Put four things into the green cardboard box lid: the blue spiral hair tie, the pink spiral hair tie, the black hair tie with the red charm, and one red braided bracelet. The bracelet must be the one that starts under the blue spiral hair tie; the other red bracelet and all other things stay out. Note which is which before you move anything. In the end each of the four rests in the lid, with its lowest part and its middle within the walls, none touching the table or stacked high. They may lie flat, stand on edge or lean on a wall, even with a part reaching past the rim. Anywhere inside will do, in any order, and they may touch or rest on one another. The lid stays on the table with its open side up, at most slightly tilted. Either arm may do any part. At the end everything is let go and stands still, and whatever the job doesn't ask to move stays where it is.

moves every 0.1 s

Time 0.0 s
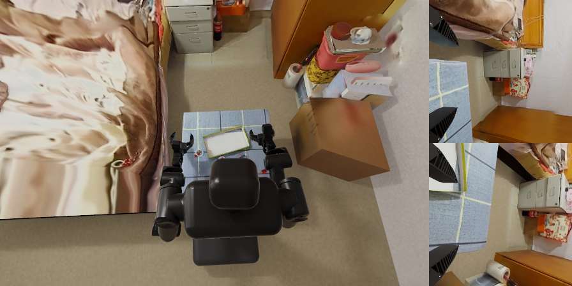C571 R565820385486560579598499519094e581780256 L448820381509528596600500491095e442779239

L503502498497502502473
L505504495494504503473
L509505492491507505477e471493499
L511508490489509506487e465491501
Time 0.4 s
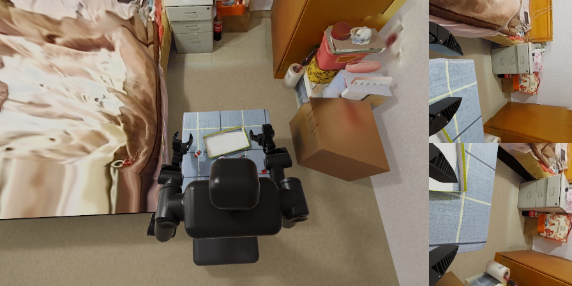C571 R565820385486560579598499519094e581780256 L450823378513539591599504484069e436777240

L513507490488510507500
L515507490487510506500
L514504491487510506500
L513504491488510507500
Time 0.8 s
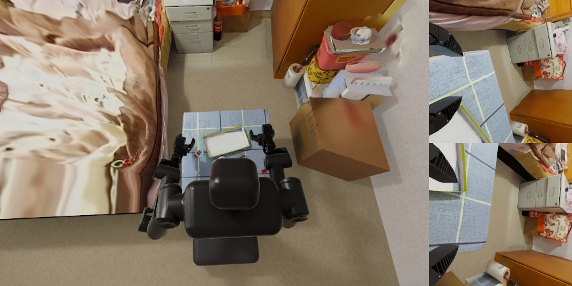C571 R565820385486560579598499519094e581780256 L454827373520557580595509470068e427775243

L514505492488511507500
L513506491488511507500
L512505492488510507500
L513505492487510506500
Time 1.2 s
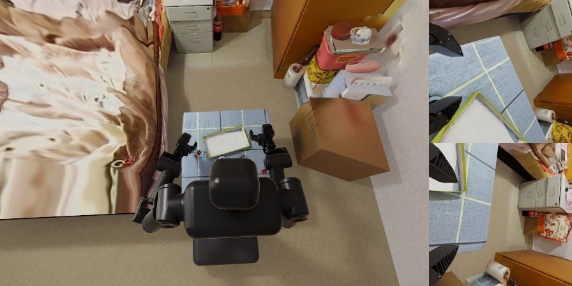C571 R565820385486560579598499519094e581780256 L459832368524573564588511454068e421774252

L514505492488510506500
L513505493488510507500
L513506491487510507500
L512505493488510507500
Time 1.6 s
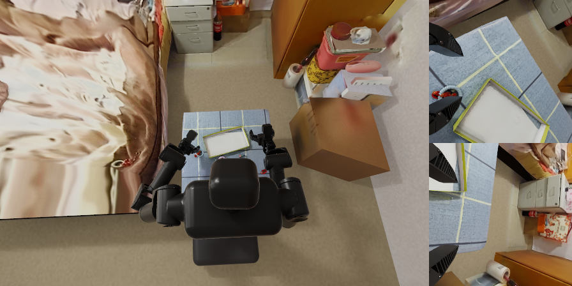C571 R565820385486560579598499519094e581780256 L464835364523586545580509441068e418772266

L512507492488510507500
L511508491487510507500
L511509491487510507500
L510511492487510507500
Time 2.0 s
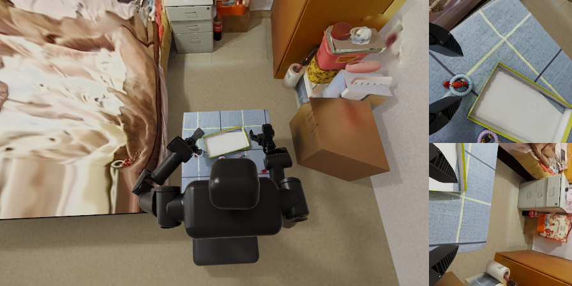C571 R565820385486560579598499519094e581780256 L468839359519595525570504429068e418769281

L508515493490508506500
L506516496493506505500
L505516495494505503500
L503512497495504503500
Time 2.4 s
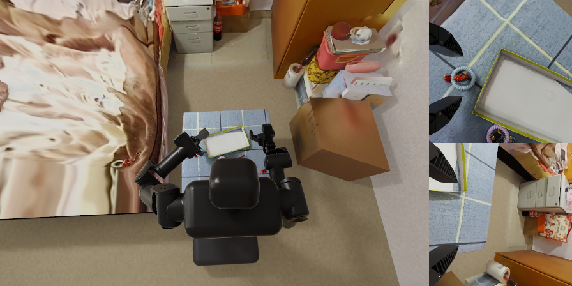C571 R565820385486560579598499519094e581780256 L471845357515598513564501423068e420767290

L501510499497502502500
L502508500
L500508500
L501508499e498498503
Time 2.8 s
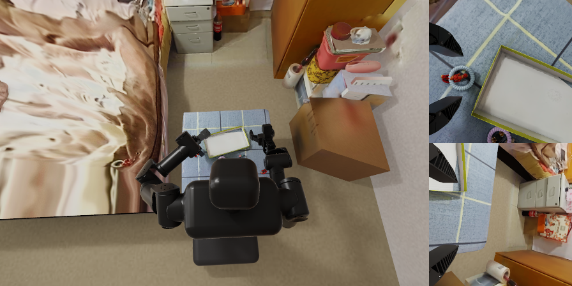C571 R565820385486560579598499519094e581780256 L471848357515598511563500422068e421766292

L500509498e498497503
L498507501
L499504501
L500502500
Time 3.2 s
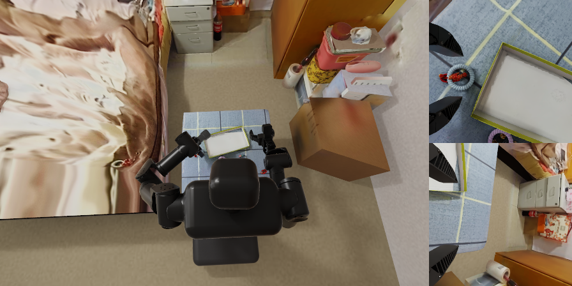C571 R565820385486560579598499519094e581780256 L471850356514598511563500422068e420766292

hold
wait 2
L500511497
L501522494
L500525491
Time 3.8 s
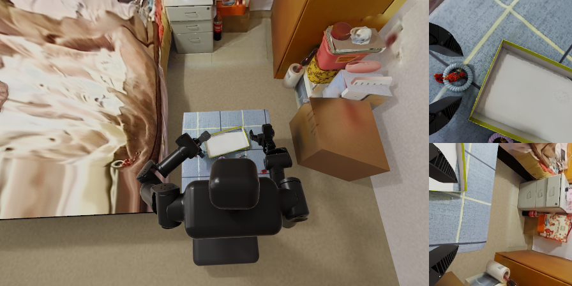C571 R565820385486560579598499519094e581780256 L471855356514598512563500422068e421767291

L500522494
L499515498
L499511498
L500505498499500500475
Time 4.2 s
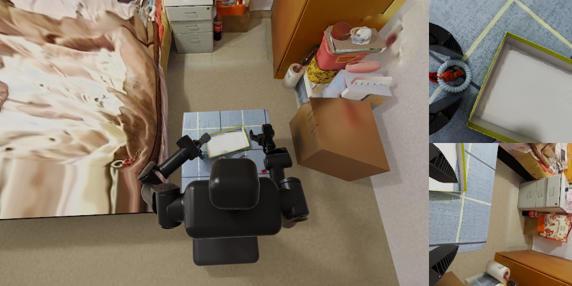C571 R565820385486560579598499519094e581780256 L471861355514598512563500422066e422768291

L500502498499500500475
L501500499500500500480
L499500498500500500489
L499500498499500500489
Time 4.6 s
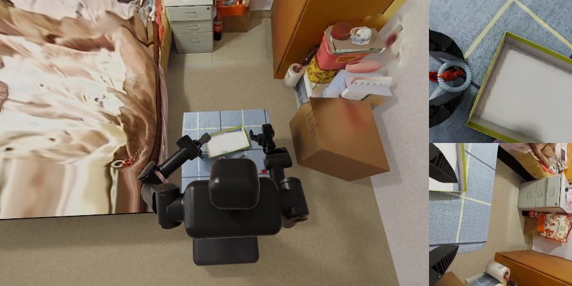C571 R565820385486560579598499519094e581780256 L471860355514598512563500422055e422768291

L499500498499500500489
L500495499
L500490499
L500480501
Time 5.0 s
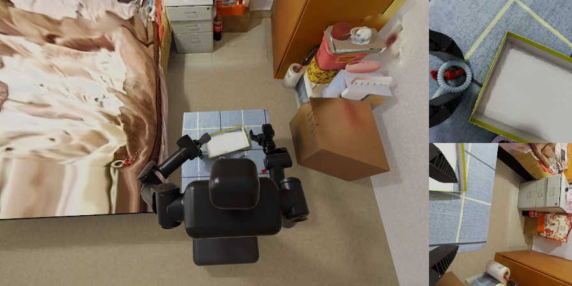C571 R565820385486560579598499519094e581780256 L471859354514598511563499422055e422768291

L500473502
L501468503
L501465502
L500478502e492492506
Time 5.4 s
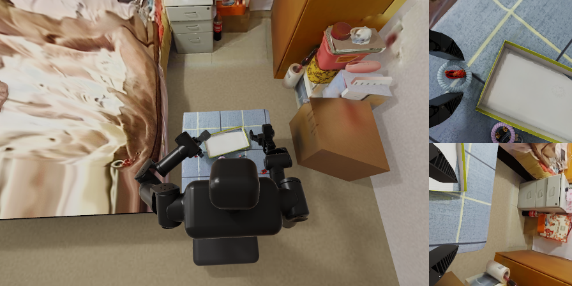C571 R565820385486560579598499519094e581780256 L472846354514598510563499422055e419765292

L500491503e495495504
L498499502
hold
hold
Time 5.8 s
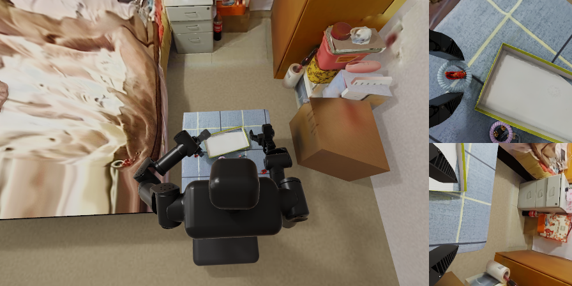C571 R565820385486560579598499519094e581780256 L471845355514598511563500422055e419764294

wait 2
L511500506500504500490
L522500512500507500490
L530498518501509500490
L530499520501510501490
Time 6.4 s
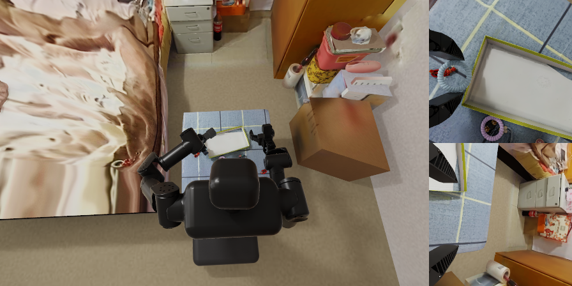C571 R565820385486560579598499519094e581780256 L480845359515598509555499417055e424763300

L530499519501510501490
L529503519501509500490
L528508518500509500490
L524510516500508501490e522489523
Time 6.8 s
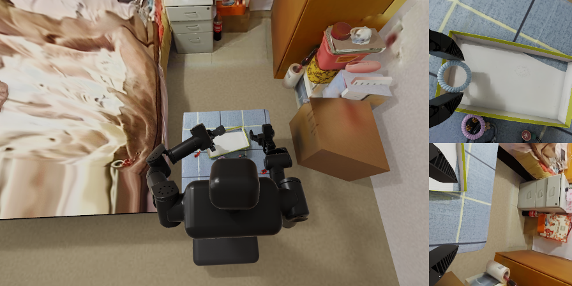C571 R565820385486560579598499519094e581780256 L493848365517598507544499410055e432760309

L515506511500505501490
L504510507
L500515503
L500517500
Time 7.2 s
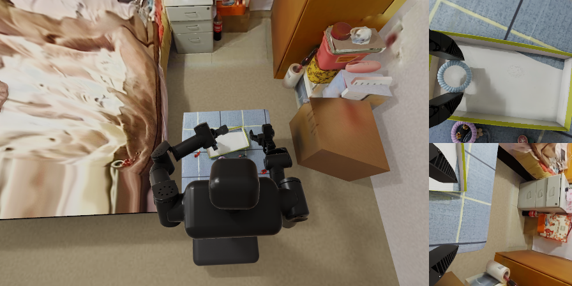C571 R565820385486560579598499519094e581780256 L496852368516598507541500409055e437758313

L501515499
L501512499
L500507499
L500506498
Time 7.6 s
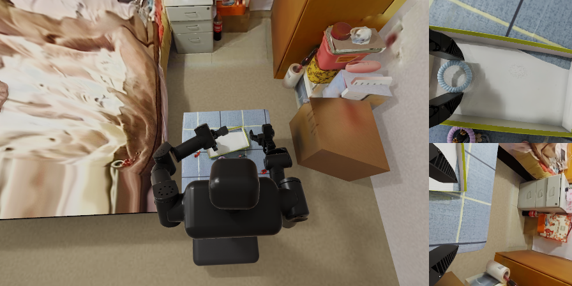C571 R565820385486560579598499519094e581780256 L496856368516598507541500409055e438759312

L501507499
L501508499
L500508499
L500506499
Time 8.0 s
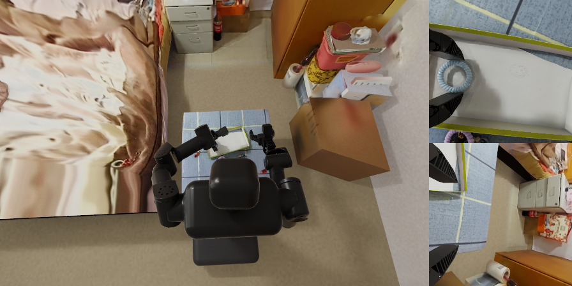C571 R565820385486560579598499519094e581780256 L496858368516598507541500409055e439760312

L500502498500500500514
L501499499500501500511
L501499500501501500509
hold
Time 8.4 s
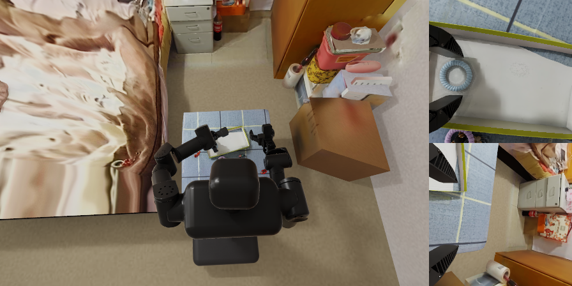C571 R565820385486560579598499519094e581780256 L496858367516598507540500408065e439760312

hold
hold
hold
L500489500
L500478500
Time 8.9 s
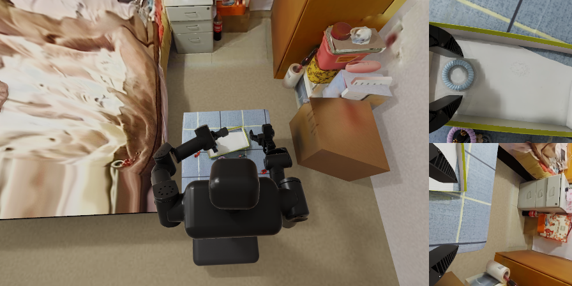C571 R565820385486560579598499519094e581780256 L496856367516599507540500408065e437760312

L497465499500498499471
L493457498500496499471
L482470493501491500476
L475485488501488499491
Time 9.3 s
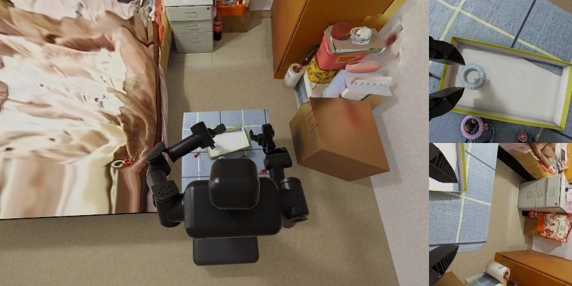C571 R565820385486560579598499519094e581780256 L490843365515598509548501412038e431759310

L475498481499489499500
L475499482500488499500
L474499481500487499500
L474501482499488499500e484506478
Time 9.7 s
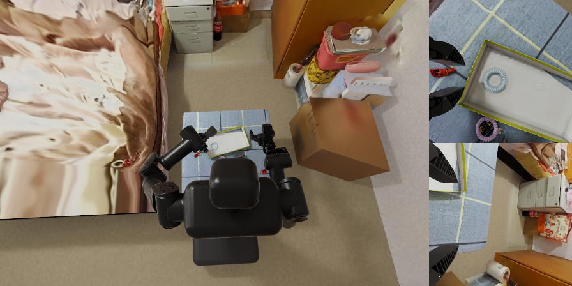C571 R565820385486560579598499519094e581780256 L479843358514598511563500422037e424764299

L479503486499490499500
L481503491500492500500
L485505489500493500500
L487504491500494500500
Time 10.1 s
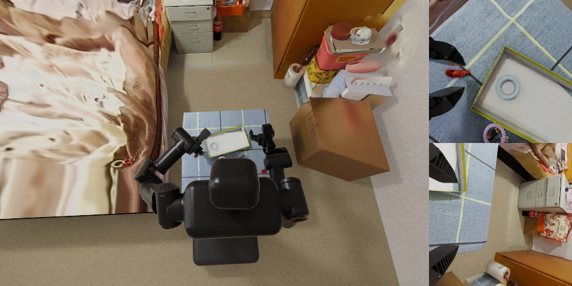C571 R565820385486560579598499519094e581780256 L472844355513598513570500429037e420765293

L491503493499496500500
L494504496
L496506498500498500500
L497508497
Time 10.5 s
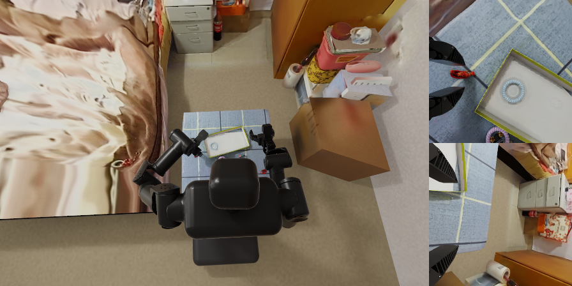C571 R565820385486560579598499519094e581780256 L469846353512598513573500432037e418765291

L497508498e493494502
L497508499500499500500e492492504
L494507500
L498503499
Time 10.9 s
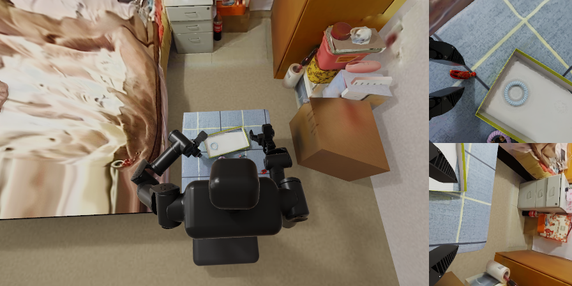C571 R565820385486560579598499519094e581780256 L468849352512598513574500433037e416764291

L499501500
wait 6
L500509499500502500500
L500518497500505500500
L499521496499504500500
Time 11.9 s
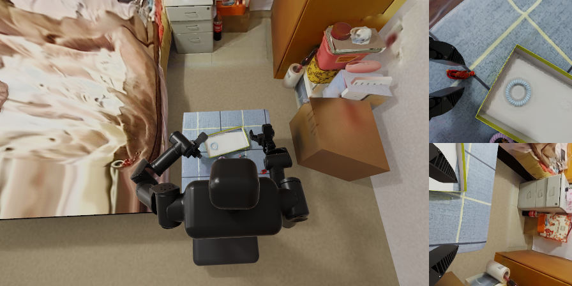C571 R565820385486560579598499519094e581780256 L469854352513598513571500430037e416763292

L499518498
L499513499
L501509499e499496505
L501505499500501500471e498496505
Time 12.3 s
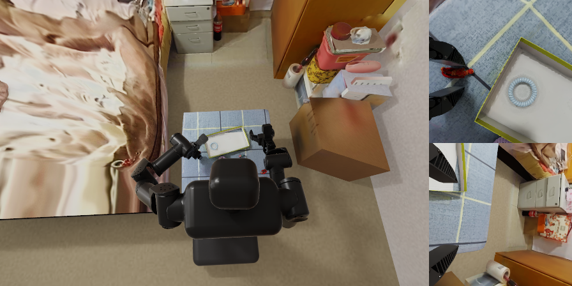C571 R565820385486560579598499519094e581780256 L469858351513598512571499429034e416762293

L497502501501501501471
L499500500500500500477
L502501498499500500491
L502501498499500500491
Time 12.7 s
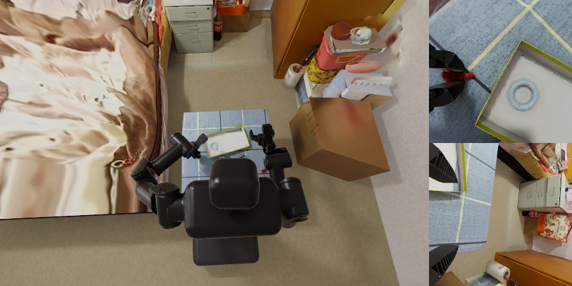C571 R565820385486560579598499519094e581780256 L468858352513598513571500429018e415762293

L502501498500500500491
L501495498
L501490498
L500480501
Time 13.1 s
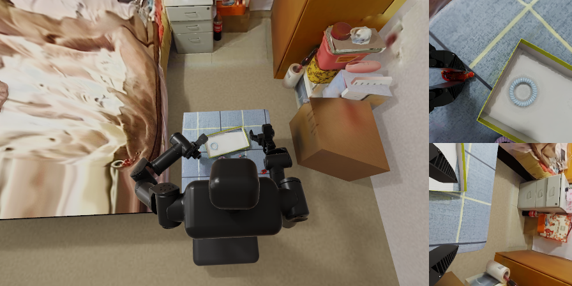C571 R565820385486560579598499519094e581780256 L468857351513598512570500429018e415762293

L500474502
L500469503e491490505
L499466503e491488507
L497478506
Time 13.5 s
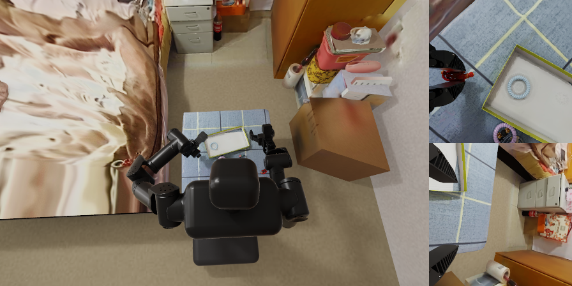C571 R565820385486560579598499519094e581780256 L468845351513598512571499429018e412759294

L500491506
L499499502
L499499502
L499499502
L499499502
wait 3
L510499507501501499490
L520499513502501497490
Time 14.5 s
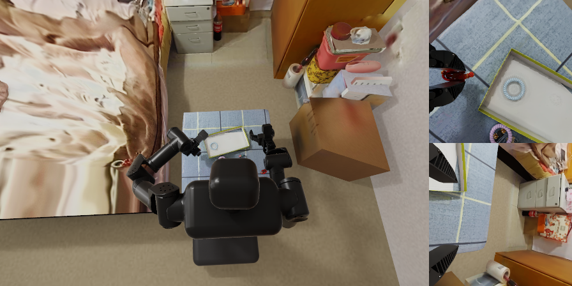C571 R565820385486560579598499519094e581780256 L470843353514598514570500429018e413758296

L529500517503502495490
L530501518504502495490e510497515
L527501516503502496490e508496515
L525501517503502497490
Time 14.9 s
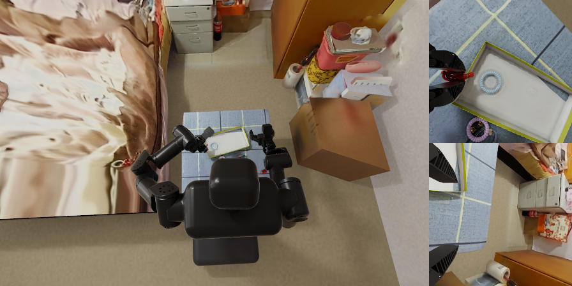C571 R565820385486560579598499519094e581780256 L482843360520596519568500427018e417758301

L529501518504503496490
L531500517504503496490
L530501517503502496490
L531501519503502495490
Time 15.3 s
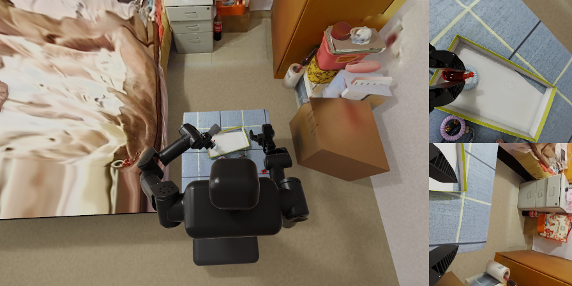C571 R565820385486560579598499519094e581780256 L493843367526594523566500425018e423759305

L529501518503502496490
L528506518504502496490
L528510516503502496490
L522512512502502497490
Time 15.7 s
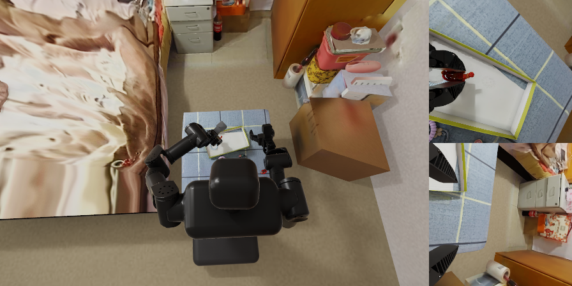C571 R565820385486560579598499519094e581780256 L506845375533590527564500423018e430760308

L513507507
L504511502
L502515500
L502516498
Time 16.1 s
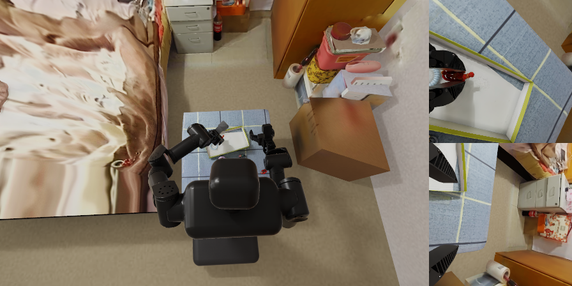C571 R565820385486560579598499519094e581780256 L508849377534590529563501422018e433760309

L502514497
L501512497
L501511497
L501511496
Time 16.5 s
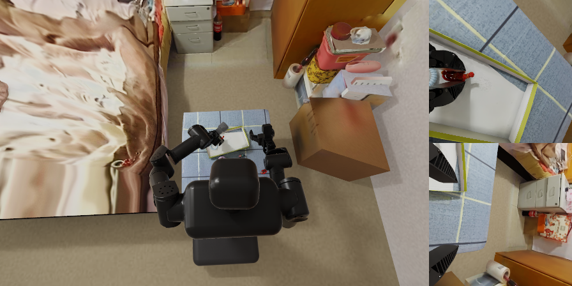C571 R565820385486560579598499519094e581780256 L508853378534590528563501423018e435761309

L501510496
L501509496
L501505497499500499514
L502502497499501499511
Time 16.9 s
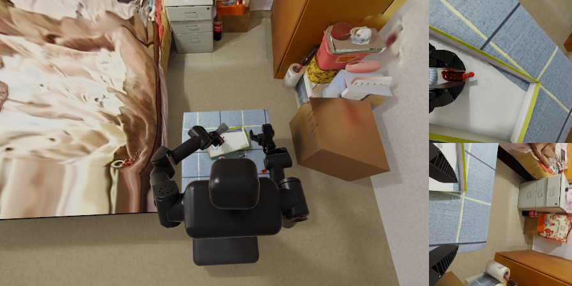C571 R565820385486560579598499519094e581780256 L508855377534590528563500422018e436762309

L500501497500500500509
L499501498
L500501498
L501501498
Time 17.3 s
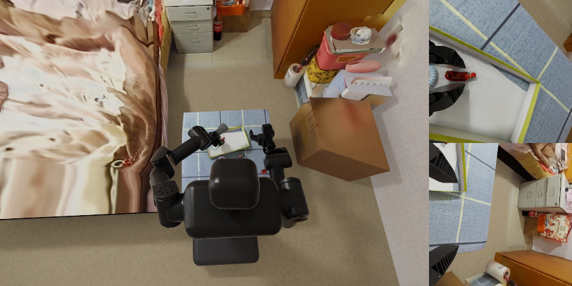C571 R565820385486560579598499519094e581780256 L508855377534589529563501422027e436762309

L501501498
L501501498
hold
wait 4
L500488500
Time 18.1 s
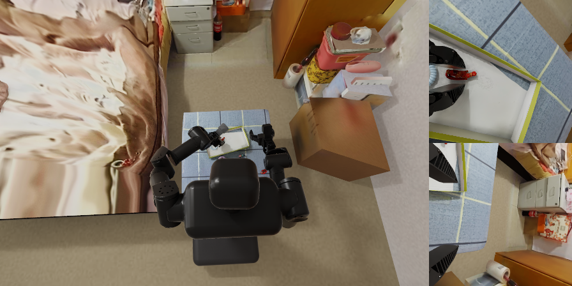C571 R565820385486560579598499519094e582780256 L508855376534590528563500422027e435762308

L500475500
L491467502
Re518497503 L482467502
Re522496503 L479472502
